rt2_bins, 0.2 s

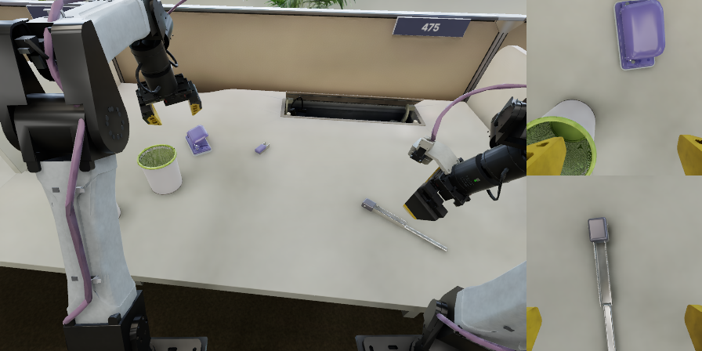R 272 -296 95, 35 34 -87, 67 -75 -3, 94. L 466 237 169, 28 0 -96, 36 -93 11, 74. Camera -89 33 505, 72 -1 -70, -1 -100 0

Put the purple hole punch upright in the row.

0 128 128 128 128 128 128 0 155 128 102 125 114 137 45
